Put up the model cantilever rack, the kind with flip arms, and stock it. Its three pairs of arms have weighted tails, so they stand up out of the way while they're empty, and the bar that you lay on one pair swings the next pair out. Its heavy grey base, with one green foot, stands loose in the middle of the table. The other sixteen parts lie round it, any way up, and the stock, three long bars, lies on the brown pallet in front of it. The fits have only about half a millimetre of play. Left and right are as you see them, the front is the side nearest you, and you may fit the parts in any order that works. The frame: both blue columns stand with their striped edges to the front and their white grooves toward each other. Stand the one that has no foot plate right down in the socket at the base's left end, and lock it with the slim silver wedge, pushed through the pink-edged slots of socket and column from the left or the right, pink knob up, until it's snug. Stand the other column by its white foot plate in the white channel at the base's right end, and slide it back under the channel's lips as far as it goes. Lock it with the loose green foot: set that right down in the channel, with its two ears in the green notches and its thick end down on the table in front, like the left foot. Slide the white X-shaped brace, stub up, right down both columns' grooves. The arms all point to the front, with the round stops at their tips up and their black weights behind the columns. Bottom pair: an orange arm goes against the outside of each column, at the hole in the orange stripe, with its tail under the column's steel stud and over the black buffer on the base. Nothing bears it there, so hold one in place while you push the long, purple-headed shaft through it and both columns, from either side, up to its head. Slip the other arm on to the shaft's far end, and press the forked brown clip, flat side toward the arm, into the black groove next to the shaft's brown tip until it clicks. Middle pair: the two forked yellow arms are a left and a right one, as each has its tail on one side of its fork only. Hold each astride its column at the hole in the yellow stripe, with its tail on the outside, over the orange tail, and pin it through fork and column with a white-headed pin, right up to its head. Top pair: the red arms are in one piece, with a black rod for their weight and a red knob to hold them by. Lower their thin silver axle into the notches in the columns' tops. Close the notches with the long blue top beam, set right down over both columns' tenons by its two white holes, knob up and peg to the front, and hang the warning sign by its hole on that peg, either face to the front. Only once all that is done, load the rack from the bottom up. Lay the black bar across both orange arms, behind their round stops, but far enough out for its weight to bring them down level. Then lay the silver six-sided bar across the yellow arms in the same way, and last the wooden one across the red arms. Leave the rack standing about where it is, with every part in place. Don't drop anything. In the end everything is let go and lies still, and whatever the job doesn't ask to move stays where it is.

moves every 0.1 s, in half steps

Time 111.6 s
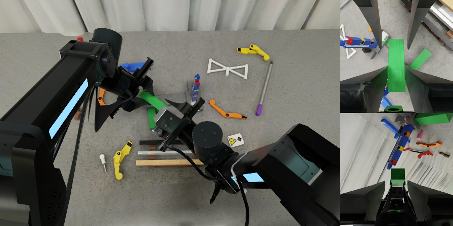C568 R496651316439526575438544435039 L490649319550586508438543434024

R492510503
R494512503
R491510507
R489510509
R489512509
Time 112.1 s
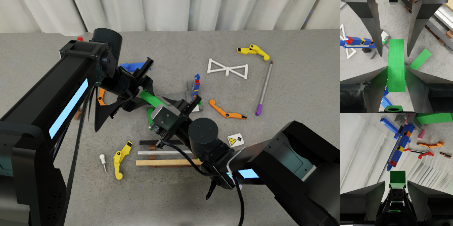C568 R494652318439526575438544435039 L490649319550586508438543434024

R494512503498498500461
R498510498498498500461
R500506498498500500476
R500504500500500500477
R500506500500500500477
R500506498500500500477
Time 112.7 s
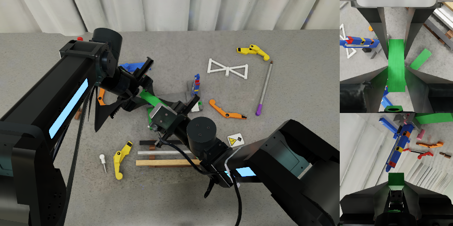C568 R493652319438526574439543434024 L490649319550586509438543434024

hold
hold
hold
hold
hold
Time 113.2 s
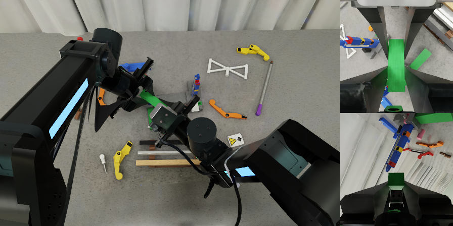C568 R493652319438525575438543434024 L490649319550586509438543434024

hold
L500500500500500500515
L500500500500500500515
L500500500500500500512
R496488504 L498502502
R496482504 L498504502
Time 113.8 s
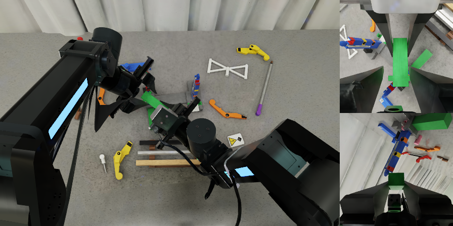C568 R494655318439528574439543434024 L490648319551586509439543434037

R496486502 L496504500
R498490502 L496506500
R510494497498506504490 L488490499
R523502490493512505490 L480474496
R539514488485522509490 L473468493504502504500
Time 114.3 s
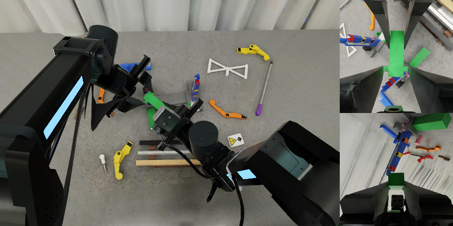C568 R497655317442529576435541435024 L487646319550586509439542433037

R549524489479528510490 L471466493507504507500
R555530491475532512490 L467482491513508513500
R555536493473534511490 L459496488516510518500
R557542497473536511490 L453506489522514524500
R558542502473538509490 L450510495528516527500
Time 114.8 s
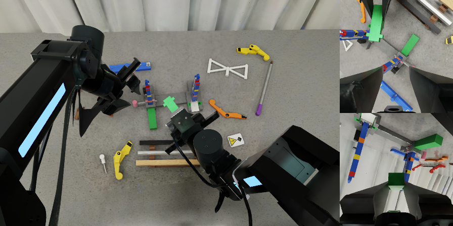C568 R508662315459540582418524448024 L478643316540590515430541442037

R556544503471538509490 L450512495531518529494
R556546505471538511490 L450514497531518529494
R554550507471536511490 L452514499531518529494
R551552509471536509490 L452514501531518529500
R549560511471536507490 L452514501533518529500
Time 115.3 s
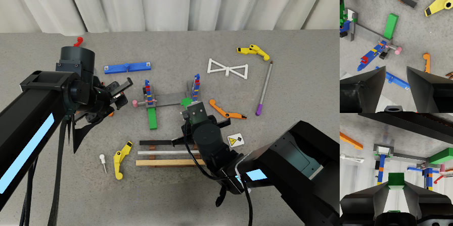C568 R519671317478554581405508469024 L467647313523592531415534461030

R547564513471536507490 L452514501533516529500
R539564516475532506490 L453514503533516529500
R528562521480526504490 L455512504533518529500
R519542510486514501490 L453512503533518531500
R514522499492508499490 L455510504533518531500
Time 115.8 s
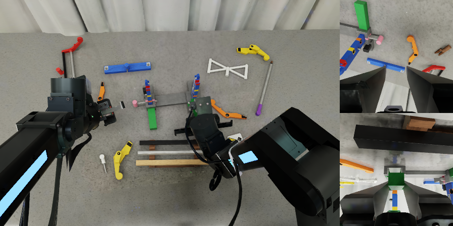C568 R524681322489564576401500486024 L456653310507587549404520478030

R509512495 L471502509522512520500
R507510495 L477498510521510516500
R506510497 L477502506521510516500
R506510497 L474506501520510518500
R506508497 L481498506517508514500
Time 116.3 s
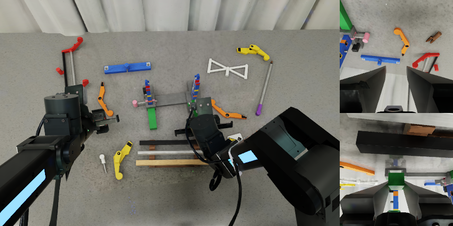C568 R525683321490565575401500487024 L450656309500581559401509488030

R506504499 L485496507515506512500
R504500500 L487496505513506509500
L486500503513506509500
L487498505513506509500
L487498505513506511500
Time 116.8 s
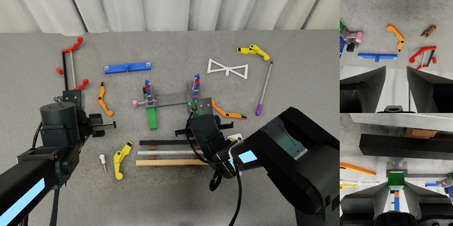C568 R525683321491566575401500487024 L447657309497576565400503492030

L489498505511506509500
L493498505508504505500
L498496504506502503500
hold
hold
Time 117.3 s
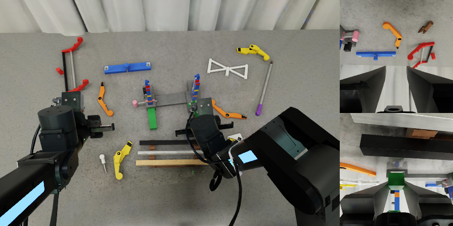C568 R525683321491566575401500487024 L445657309496574567400501493030

L502498504
L502498504
hold
hold
hold
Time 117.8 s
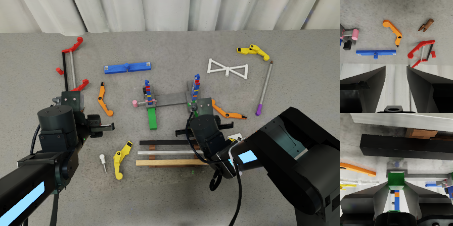C568 R525683321491566575401500487024 L445656310496573568400500494030

R500508502
R497516506
R497520506
R500516504
R500512504
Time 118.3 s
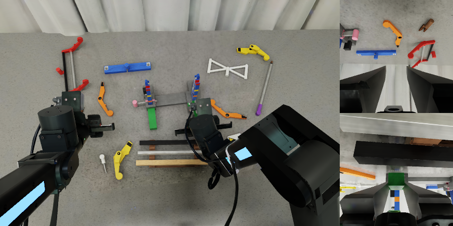C568 R525685322491566575401500488024 L446656310496573568400500494030

R498510504
R498512500
R500512498
R500514498
R498514498
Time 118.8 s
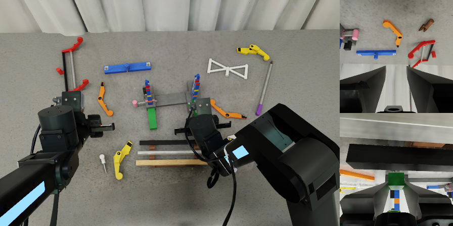C568 R525687323491565576401500488024 L446656310496573568400500494030

R500516496
R500516496
R501518494
R501518494
R501514494
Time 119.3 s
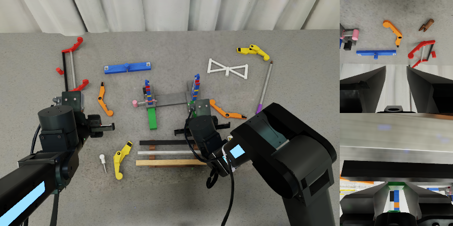C568 R525689323491565576401500488024 L446656310496573568400500494030

R501510494
R503508494
R501508494
R501508494
R503506494
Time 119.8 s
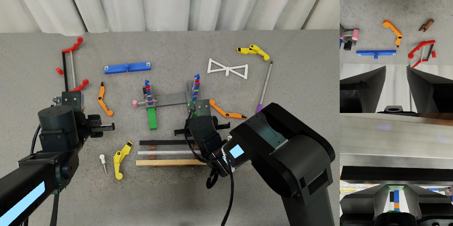C568 R525689323491565576401500488024 L446656310496573568400500494030

R500506496
R500506496
R500506496
R500506496
R500506496
R500504496
R500504496
R500504496
hold
R500502500
R500500500
R500500500500500500514
R500500500500500500513
R500498500500500500511
R495492506
R495492506
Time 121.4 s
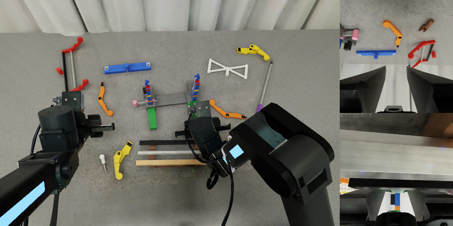C568 R525691322491566575401501488036 L446656310496573568400500494030

R495492506
R495494506
R497494506
R499494506
R499494506
R500494504
R502496504
R502496504
R500496504
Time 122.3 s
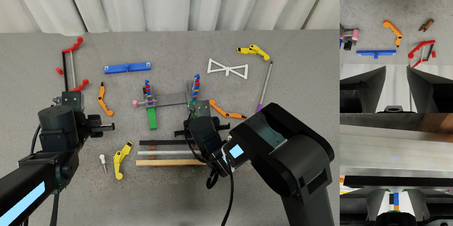C568 R525690323490566575401500487036 L446656310496573568400500494030

R502496502
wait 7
R499490486
R501480472
R501474468
R507474473502500500500
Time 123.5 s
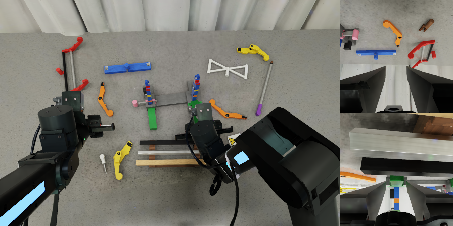C568 R526686318491565575401501487036 L446656310496573568400500494030

R525476494508504499500
R537478514512504497500
R546484539514506497496
R551488553512508497500
R540494546510506499500
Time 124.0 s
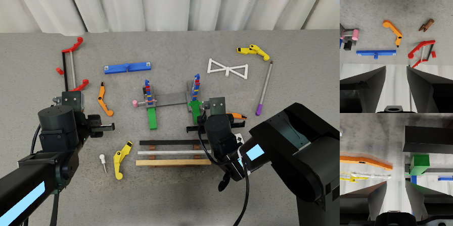C568 R536681325497557582400503494033 L446656310496573568400500494030

R538504542504504498500
R538506548502504500500
R541506554502506500500
R539510554496508502493
R539512554492510503493
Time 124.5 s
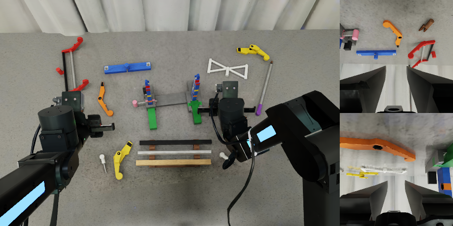C568 R546679340503554584400502502028 L446656310496573568400500494030

R539514550490510503500
R535516550485510505500
R531516553481512506500
R529516549481512506500
R518520524483508504500
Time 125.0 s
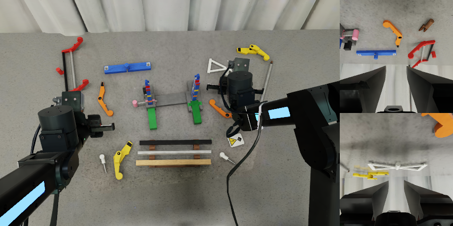C568 R555678354509559580401500512026 L446656310496573568400500494030

R508522517486506503500
R502518522486506503500
R504514524488508503500
R506514517488506501500
R505518511488506501500
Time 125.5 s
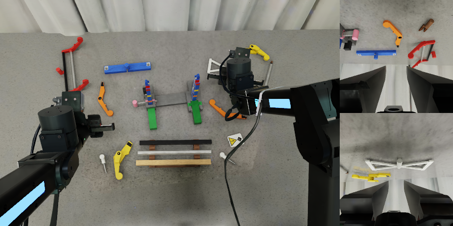C568 R556678361513565575402499517026 L446656310496573568400500494030

R504518502492504501500
R498520500
R496522502496500500500
R491522505498500498500
R489522505
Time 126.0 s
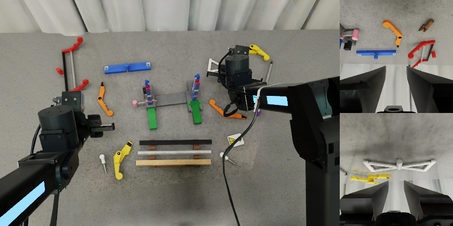C568 R556680363514566574402500519026 L446656310496573568400500494030

R487520505
R492516501
R496514496
R499514494
R499514494
R499514494
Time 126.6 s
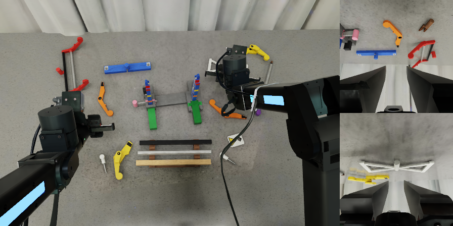C568 R555681364514566574402500519026 L446656310496573568400500494030

R498514496
R498512496
R496506498
hold
hold
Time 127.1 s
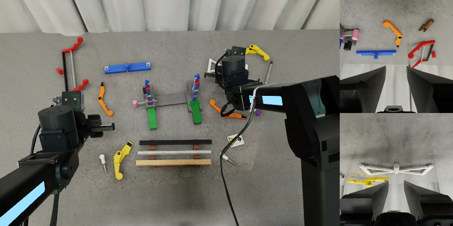C568 R555682363514566573402500519026 L446656310496573568400500494030

hold
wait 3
R504512504
R503522508
R503520506
R503514506
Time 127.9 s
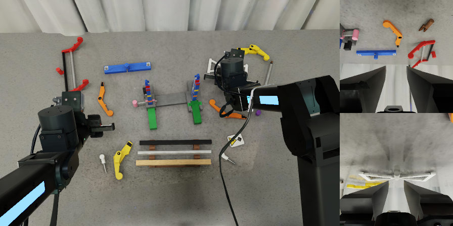C568 R555686364514567573402501519026 L446656310496573568400500494030

R503510510
R503512510
R503512508
R501512508
R501512508
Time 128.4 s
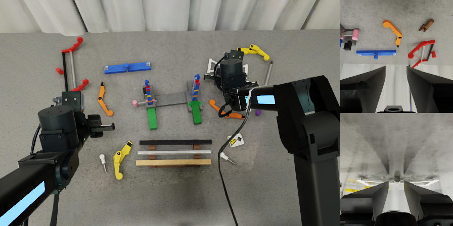C568 R555689365515567573402501519026 L446656310496573568400500494030

R501508506
R502502504502498500474
R500500504502498500474
R500500502502500500487
R500500502500500500490
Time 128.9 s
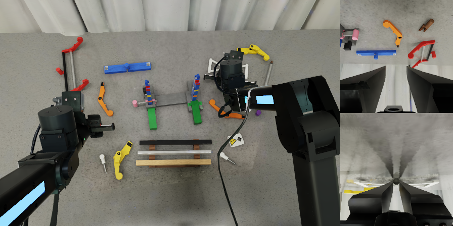C568 R555690366515566573402500519010 L446656310496573568400500494030

R500500500500498498490
R500500500500498498490
hold
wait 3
R502484500500498498490
R504470500498496496490
